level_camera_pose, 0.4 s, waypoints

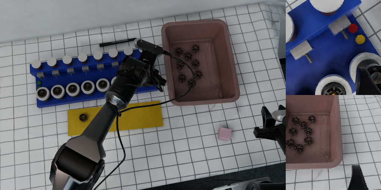R 339 719 184, -6 56 83, 100 -1 8, 37. L 14 854 340, 16 93 32, 90 -1 -43, 24. Camera 953, 0 95 30, 100 0 0
R585680296494556583600499508037 L504713335516593532590499457024

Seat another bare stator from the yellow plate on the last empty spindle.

R585680296495556583600499507038 L503717335515594531590499457014
